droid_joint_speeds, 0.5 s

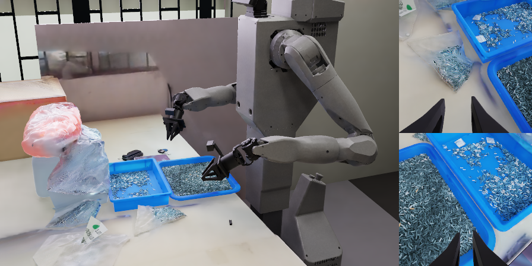R joints 19 -38 4 122 -9 -35 40, 428 -179 154, 47 64 -61, 81 -59 1, 13. L joints -30 29 11 -125 16 39 27, 427 287 168, 72 -40 -57, -47 -88 2, 26. Camera 958 1703 890, -32 -88 -34, -94 34 0

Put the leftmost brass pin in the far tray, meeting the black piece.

[-0.45, -0.28, 0.43, -0.14, 0.13, 0.12, 0.48, 0.84, -0.01, 0.38, 0.02, 0.09, 0.06, -0.03, 0.30, 0.71]
